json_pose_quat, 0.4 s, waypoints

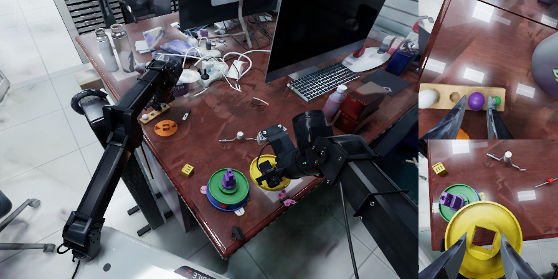R 319 -101 159, 32 37 -87, 75 -66 0, 48. L 556 398 33, 17 45 -87, 94 -35 1, 32. Camera -43 -61 654, 61 24 -75, 36 -93 0
{"right": {"position": [0.319, -0.101, 0.159], "rotation": [0.106, -0.881, -0.399, -0.232], "gripper": 0.048}, "left": {"position": [0.556, 0.398, 0.033], "rotation": [0.141, -0.794, -0.554, -0.207], "gripper": 0.032}}

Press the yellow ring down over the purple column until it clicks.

{"right": {"position": [0.317, -0.111, 0.162], "rotation": [0.103, -0.887, -0.375, -0.248], "gripper": 0.004}, "left": {"position": [0.555, 0.395, 0.035], "rotation": [0.137, -0.793, -0.555, -0.212], "gripper": 0.030}}
